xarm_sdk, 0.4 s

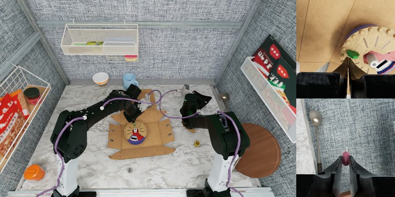R 463 -381 178, 71 -71 -3, -16 -20 97, 13. L 371 51 87, 20 -31 -93, -87 -50 -2, 0. Camera -76 -17 806, 65 -2 -76, -2 -100 1
right.set_servo_cartesian([463.4, -380.5, 178.0, 91.6, -14.9, 44.7])
right.set_gripper_position(128)
left.set_servo_cartesian([371.2, 50.9, 86.8, -178.7, -21.7, -60.6])
left.set_gripper_position(0)

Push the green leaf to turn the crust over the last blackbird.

right.set_gripper_position(0)
left.set_servo_cartesian([368.8, 44.6, 77.8, -179.7, -19.8, -59.7])
